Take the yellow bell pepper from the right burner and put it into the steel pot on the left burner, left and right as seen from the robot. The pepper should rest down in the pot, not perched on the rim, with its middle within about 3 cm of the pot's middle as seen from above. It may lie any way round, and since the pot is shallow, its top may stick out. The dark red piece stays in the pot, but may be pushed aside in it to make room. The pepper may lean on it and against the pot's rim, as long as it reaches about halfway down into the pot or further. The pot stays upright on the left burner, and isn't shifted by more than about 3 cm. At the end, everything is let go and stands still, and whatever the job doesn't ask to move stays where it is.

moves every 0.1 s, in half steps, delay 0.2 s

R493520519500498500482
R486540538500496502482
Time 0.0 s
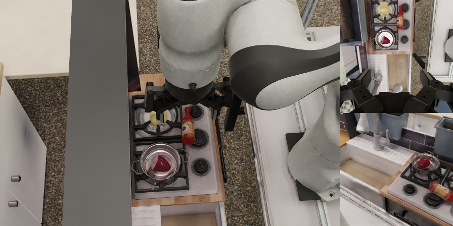C562 R508677343502600500600498507085e624592354

R482556552500496502486
R482552550500496502495
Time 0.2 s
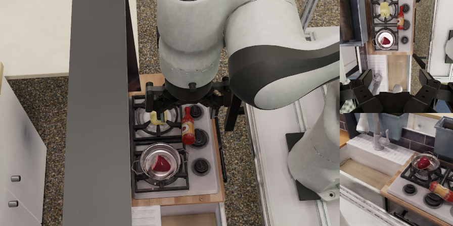C562 R507679345502600500600498508076e623592354

R483546544502498502500
R483548546499498504500
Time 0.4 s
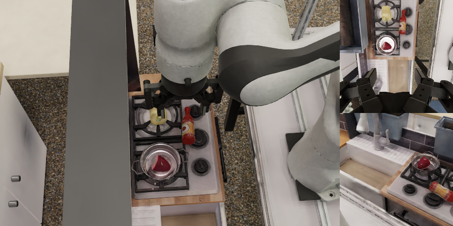C562 R505685351501600499600499510067e621591354

R485552546499496504500
R485552546
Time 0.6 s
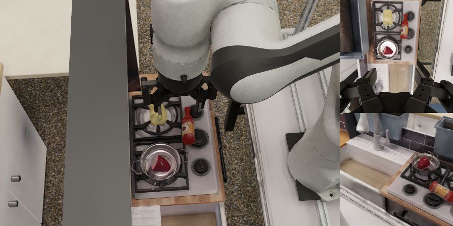C562 R504690355500600500599500510067e617589354

R483550544502496502500
R482552542
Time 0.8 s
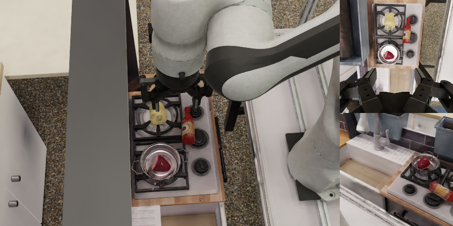C562 R502696360499600499599501511067e614588354

R486554542500496502500
R485554544500494502500
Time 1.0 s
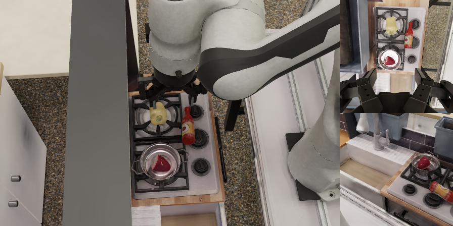C562 R500701364498600500599502513067e609587354

R484552542
R484554540502496502500
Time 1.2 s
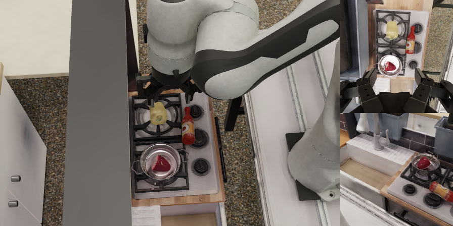C562 R499707369498600499599502515067e603585355

R484556538
R486556538499496504500
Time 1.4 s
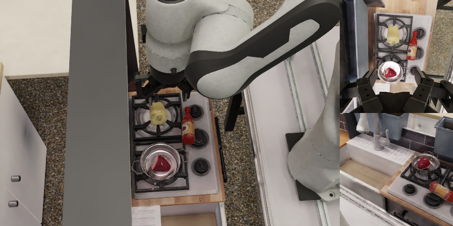C562 R498712373497600499599503516067e596585355

R487558536
R485560532
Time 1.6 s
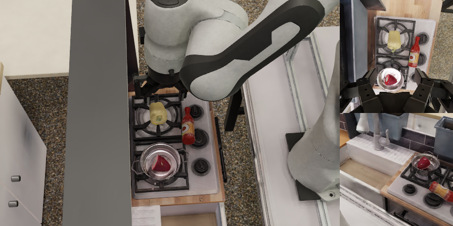C562 R496718377496600500598504518067e589584356

R489536517
R490530513
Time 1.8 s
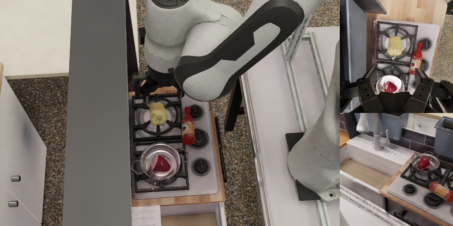C562 R495724381495600499598505518067e582585357

R494530511
R493542517
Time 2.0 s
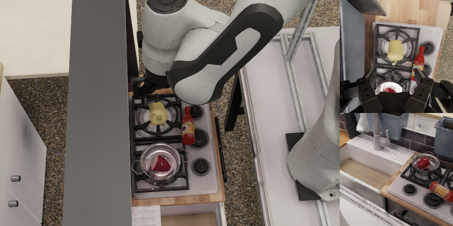C562 R494728383495600499598505518067e575585357

R493526509
R493516503
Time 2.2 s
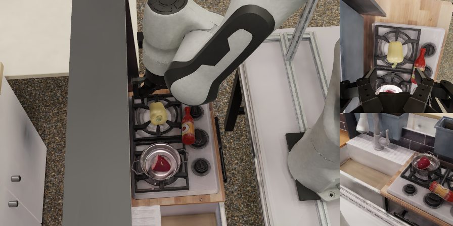C562 R494732384495600499598505518067e572586357

R498516502
R499524504
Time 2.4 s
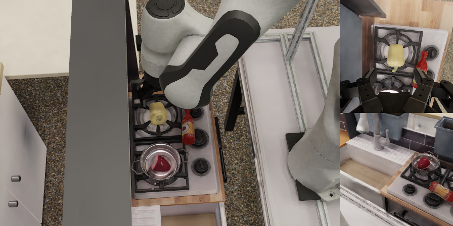C562 R493734385495600499598505518067e567587357

R495520503
R495514503
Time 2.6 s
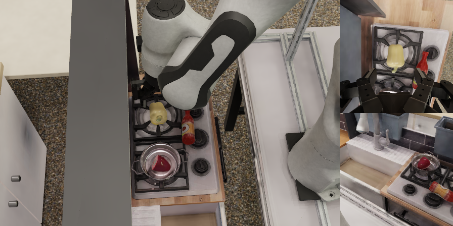C562 R493736385495600499598505518067e566588357

R497514504
R497516504
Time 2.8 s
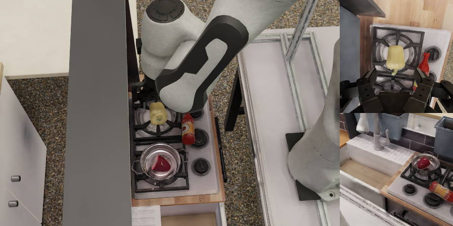C562 R493738385495600499598505518067e563588357

R497516504
R498508502
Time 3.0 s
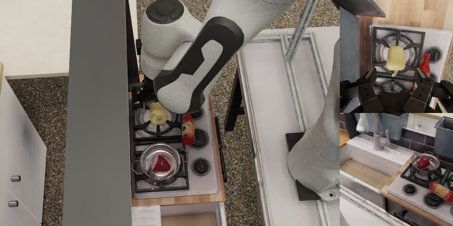C562 R493739385495600499598505518067e561589357

hold
hold
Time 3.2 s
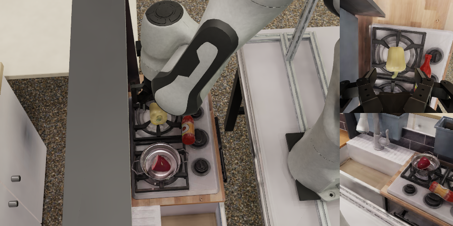C562 R493741386495600499598505518067e560590357

hold
R498522498
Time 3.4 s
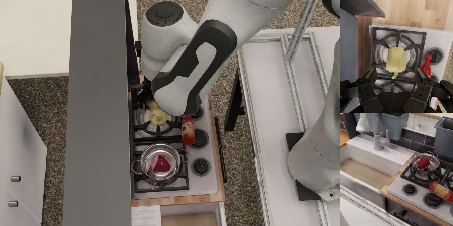C562 R493741386495600499598505518067e559590357

R497540495
R497548495
R496524497
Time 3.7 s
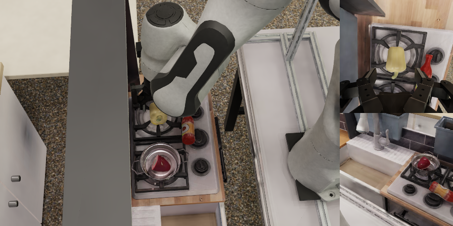C562 R493743385495600499598505518067e557591357

R496512499
R498516500
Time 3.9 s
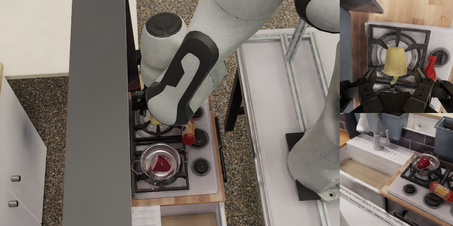C562 R492748385495600499598505518067e552593356

R498524500
R498522500
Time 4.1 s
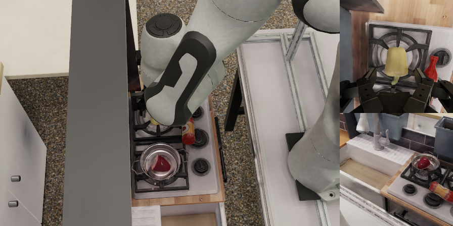C562 R492748385495600499598505518067e551594357

R498514500
R498514500
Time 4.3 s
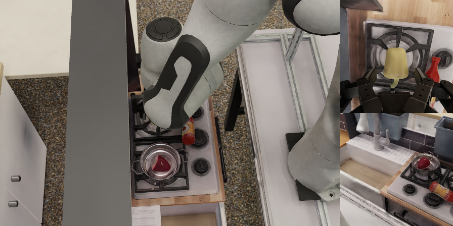C562 R492751384495600499598505518067e548595357

R498516502
R498514502
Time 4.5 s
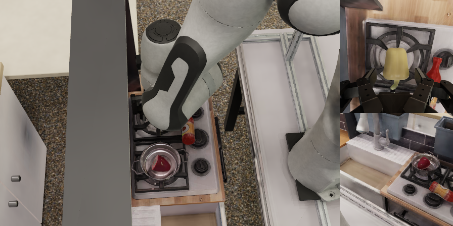C562 R492752384495600499598505518067e547596358

R500508502502500500460
R500504500502500500460
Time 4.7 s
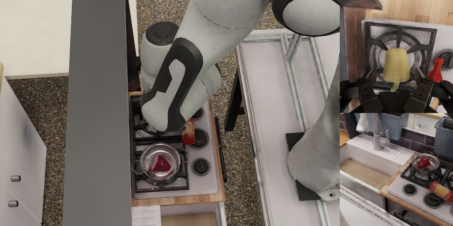C562 R492754384495600499598505518067e546597358

R500504498500500500460
R500502500500500500460
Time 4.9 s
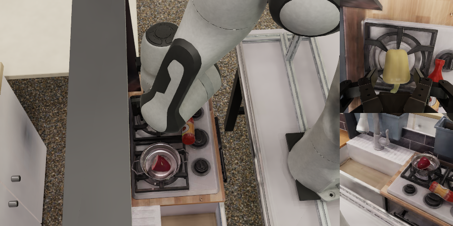C562 R492754384495600500598505518058e545597358

R500502502500500500460
R500502502500500500460
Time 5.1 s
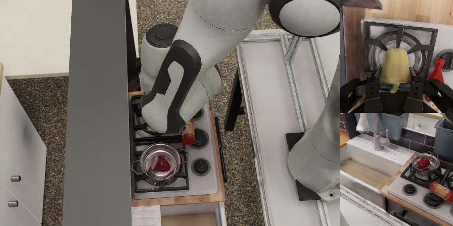C562 R492754384495600500598505519042e545597358

R500502502500500500460
R503478492496508501460
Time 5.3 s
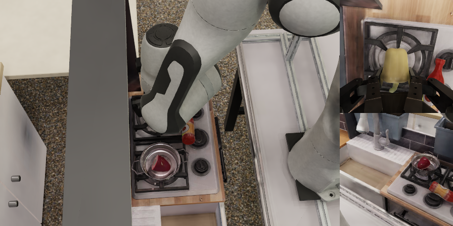C562 R492754384495600500598505519040e545597358

R506454485490516501490
R510446475478520501490
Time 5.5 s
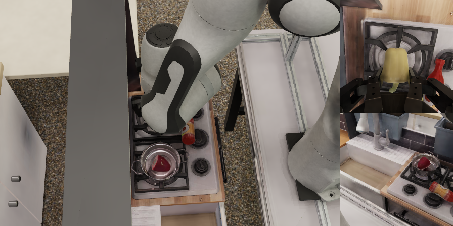C562 R492754384495600499598505517040e546596358

R510456475471522502490
R507468477467520503490
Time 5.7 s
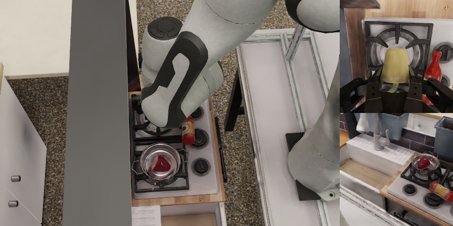C562 R492748382494600494599506510039e551594358

R506468471467520501490
R504466462467520501490
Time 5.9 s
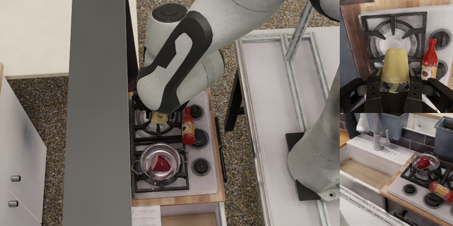C562 R494744380493598484600508500039e557591359

R506472462470520500490
R508478461468518497490
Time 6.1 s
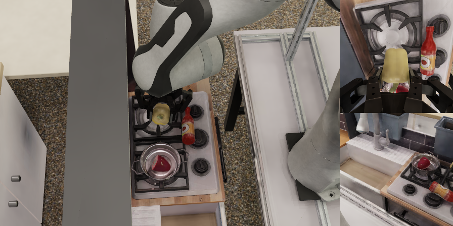C562 R494741376490596473599508492039e560590359

R508480461466518497490
R504484460468512499490
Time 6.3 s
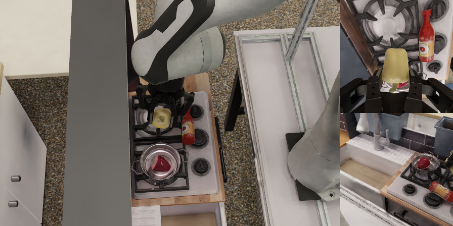C562 R495738372489592463598505483039e563589359

R504490462473502504490
R505494466477500503490
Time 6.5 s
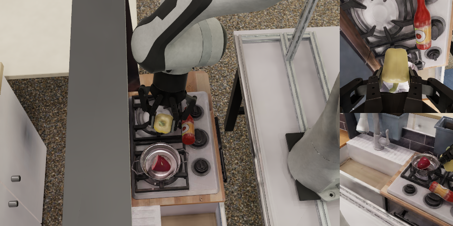C562 R496736368487587452597502477039e564588360

R502498484488500502490
R500502488490500502490
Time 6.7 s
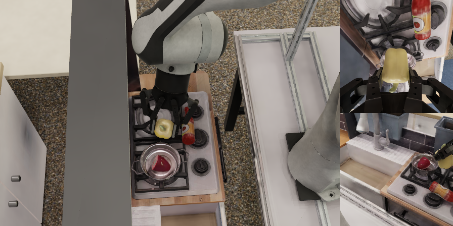C562 R496735364486582444597501476039e564589361

R499502482490500502490
R501506482488500502490
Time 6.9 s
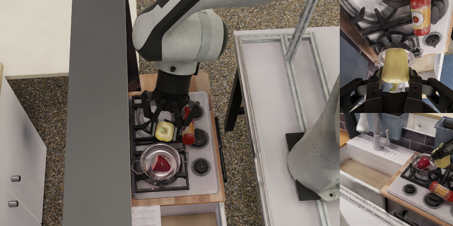C562 R496735362485579441597501476039e563589361

R500504488490500502490
R500502486490500502490
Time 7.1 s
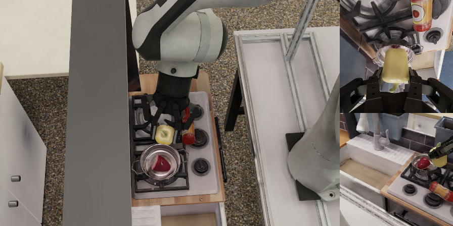C562 R497735360485577438597500476039e562589362

R500502486490500501490
R500502486490498501490
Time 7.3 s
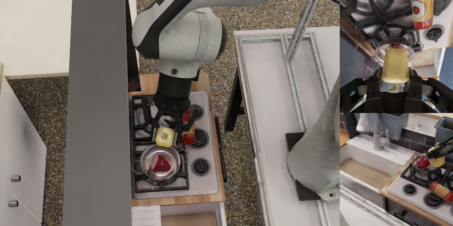C562 R497735359484574435597500476039e560590362

R499502494494498501490
hold
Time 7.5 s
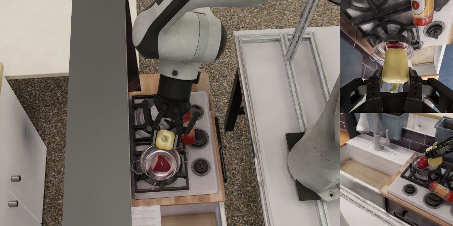C562 R497736357484572432597500477039e559590363

hold
hold
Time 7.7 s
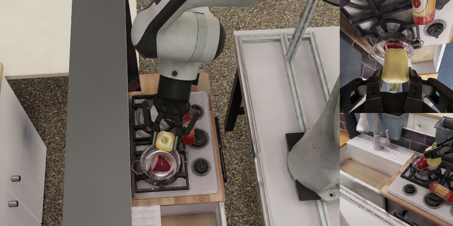C562 R497736357484570431597499477039e558591363

hold
R499504494
R497508492
R498512488
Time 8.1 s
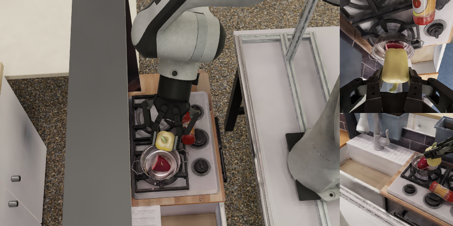C562 R497736356484570431597500477039e558591363

R498514490
R497512492
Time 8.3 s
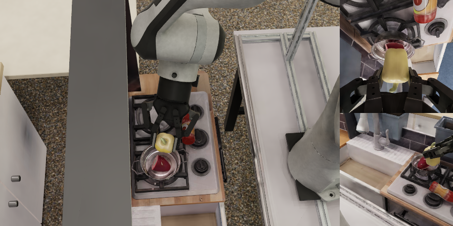C562 R496736355484570431597500477039e558591363

R497514495
R497516495
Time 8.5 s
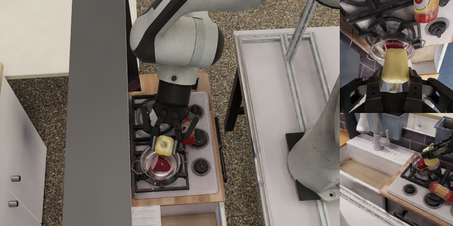C562 R496738354484570431597500477039e557592363

R497516495
R497516495
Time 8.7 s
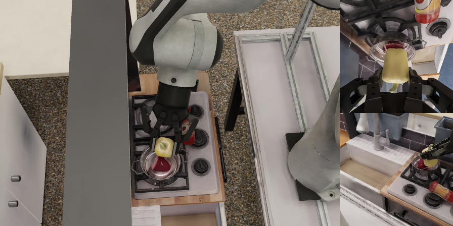C562 R496739354484570431597500477039e555592364

R496510497
R498512500
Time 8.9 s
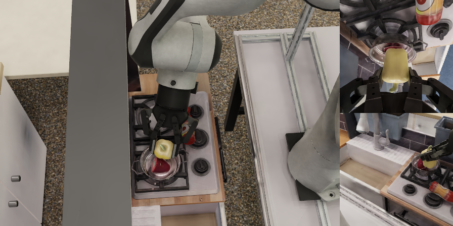C562 R496740353484570431597500477039e554593364

R500514500
R500518498
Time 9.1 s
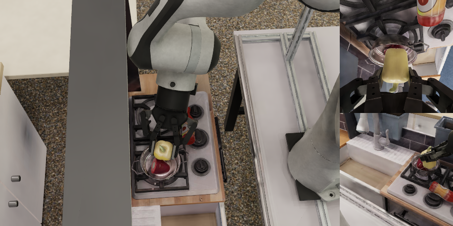C562 R496741353484570431597500477039e553594364

R498516498
R496514499
